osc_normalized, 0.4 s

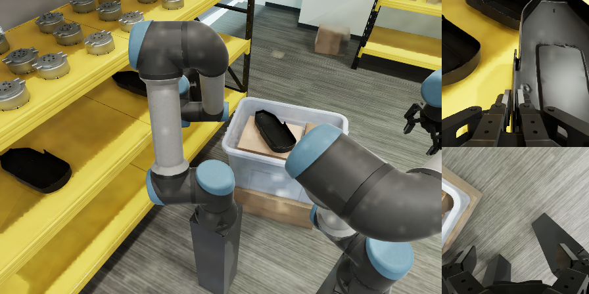R 330 -250 304, -1 1 -100, -69 -73 0, 85. L 421 651 135, 67 43 -61, 59 -80 8, 6. Camera -500 -37 952, 60 32 -73, 47 -88 0

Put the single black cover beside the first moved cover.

[0.000, 0.000, 0.000, 0.000, 0.000, 0.000, -1.00, -0.554, 0.506, -0.066, -0.001, -0.011, 0.329, 1.00]
